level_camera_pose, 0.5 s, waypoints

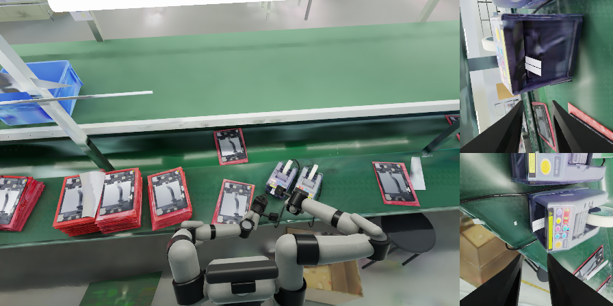R 315 1102 474, 26 87 41, 47 -49 74, 27. L 167 1193 527, 48 32 82, -19 95 -26, 31. Camera 1303, -1 83 56, 100 2 0
R579776369526587541547451574027 L542798382548532582481595474031

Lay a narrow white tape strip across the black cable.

R579776369526588541547452574027 L545798382550530581483595476031
